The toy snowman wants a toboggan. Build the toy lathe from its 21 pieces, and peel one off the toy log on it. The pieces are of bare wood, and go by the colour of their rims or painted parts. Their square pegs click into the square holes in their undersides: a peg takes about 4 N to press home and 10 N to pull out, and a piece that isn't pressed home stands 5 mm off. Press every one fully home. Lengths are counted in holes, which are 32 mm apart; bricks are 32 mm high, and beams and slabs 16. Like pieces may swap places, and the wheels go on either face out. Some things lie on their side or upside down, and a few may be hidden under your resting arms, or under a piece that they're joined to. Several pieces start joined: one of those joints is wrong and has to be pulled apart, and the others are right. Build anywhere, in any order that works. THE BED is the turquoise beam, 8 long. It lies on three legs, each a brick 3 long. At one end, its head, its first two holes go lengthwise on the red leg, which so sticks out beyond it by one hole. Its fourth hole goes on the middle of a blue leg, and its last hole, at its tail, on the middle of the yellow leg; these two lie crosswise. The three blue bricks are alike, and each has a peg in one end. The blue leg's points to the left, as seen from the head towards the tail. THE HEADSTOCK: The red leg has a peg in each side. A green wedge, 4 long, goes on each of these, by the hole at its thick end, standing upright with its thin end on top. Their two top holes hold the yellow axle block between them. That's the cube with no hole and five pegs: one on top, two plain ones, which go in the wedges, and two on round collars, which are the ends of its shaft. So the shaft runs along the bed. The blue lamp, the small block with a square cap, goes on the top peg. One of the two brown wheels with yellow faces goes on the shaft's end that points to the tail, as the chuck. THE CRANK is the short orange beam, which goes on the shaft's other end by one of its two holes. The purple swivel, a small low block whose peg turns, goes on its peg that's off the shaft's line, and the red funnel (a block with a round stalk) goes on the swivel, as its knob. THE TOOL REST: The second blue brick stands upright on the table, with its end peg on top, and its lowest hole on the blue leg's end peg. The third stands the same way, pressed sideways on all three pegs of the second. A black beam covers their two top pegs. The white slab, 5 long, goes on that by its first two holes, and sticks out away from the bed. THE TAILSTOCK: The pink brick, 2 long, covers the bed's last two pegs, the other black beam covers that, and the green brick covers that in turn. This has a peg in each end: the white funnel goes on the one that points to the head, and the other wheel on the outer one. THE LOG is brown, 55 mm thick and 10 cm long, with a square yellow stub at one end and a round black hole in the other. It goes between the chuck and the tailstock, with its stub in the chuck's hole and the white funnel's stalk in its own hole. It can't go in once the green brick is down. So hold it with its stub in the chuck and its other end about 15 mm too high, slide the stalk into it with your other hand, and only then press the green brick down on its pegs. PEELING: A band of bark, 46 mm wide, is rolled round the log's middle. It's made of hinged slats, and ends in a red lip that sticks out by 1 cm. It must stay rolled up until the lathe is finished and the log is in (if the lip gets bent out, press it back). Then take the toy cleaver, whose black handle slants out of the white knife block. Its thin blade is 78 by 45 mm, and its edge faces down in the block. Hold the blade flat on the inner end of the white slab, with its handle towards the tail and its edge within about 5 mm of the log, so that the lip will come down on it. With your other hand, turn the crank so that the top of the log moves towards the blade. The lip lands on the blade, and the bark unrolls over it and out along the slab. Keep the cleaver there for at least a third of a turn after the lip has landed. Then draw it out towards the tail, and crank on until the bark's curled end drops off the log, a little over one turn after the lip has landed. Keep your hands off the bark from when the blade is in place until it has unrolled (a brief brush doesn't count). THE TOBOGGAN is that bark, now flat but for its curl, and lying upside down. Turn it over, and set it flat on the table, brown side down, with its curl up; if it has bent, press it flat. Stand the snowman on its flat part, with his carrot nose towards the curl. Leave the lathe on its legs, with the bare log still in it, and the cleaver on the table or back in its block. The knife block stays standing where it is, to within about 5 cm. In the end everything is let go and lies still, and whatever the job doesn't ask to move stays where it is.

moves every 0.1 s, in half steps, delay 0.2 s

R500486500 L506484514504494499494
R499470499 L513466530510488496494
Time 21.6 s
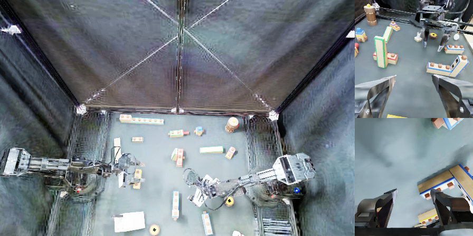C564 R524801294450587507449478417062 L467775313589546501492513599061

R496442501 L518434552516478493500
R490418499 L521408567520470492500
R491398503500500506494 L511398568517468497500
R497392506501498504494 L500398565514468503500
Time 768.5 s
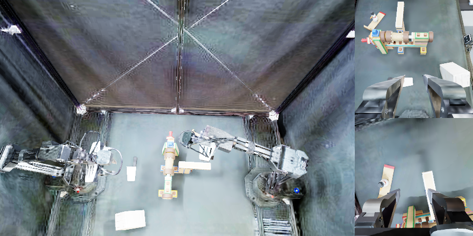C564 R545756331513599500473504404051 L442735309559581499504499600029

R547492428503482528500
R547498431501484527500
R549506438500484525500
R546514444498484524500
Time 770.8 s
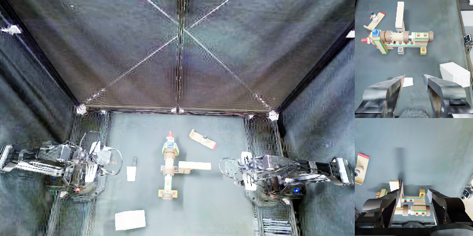C564 R568752303467594500497499400051 L442735309559581499504499600029

R484512501499500493500
R486512500499500493500
R486514503500502492500
R486514503501500493500
R486512503501500493500
R486512500499500493500
R486514500499500493500
R484512501500500494500
R486512503499502493500
R486514503500502492500
R486512503500502492500
R486512503499500493500
R486512503499500493500
R486512503500502494500
R486512503500502494500
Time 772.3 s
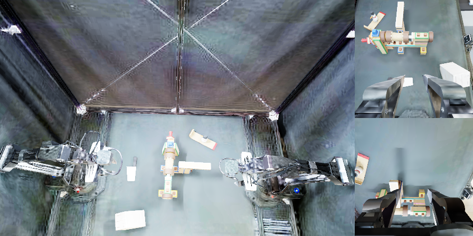C564 R568752303467595500497499400051 L442735309559581499504499600029

R486512503500502494500
R486514503500502492500
R486512503500502492500
R486512503499502493500
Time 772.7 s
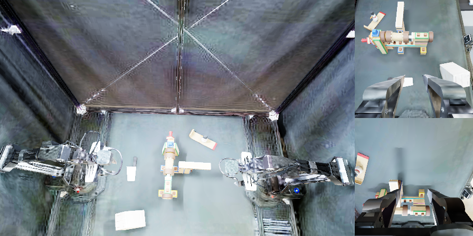C564 R568752303467594500497499400051 L442735309559581499504499600029

R486512503500500494500
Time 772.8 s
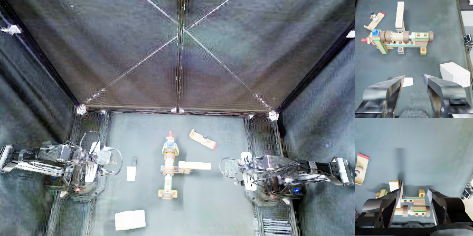C564 R568752303468595500497499400051 L442735309559581499504499600029

done
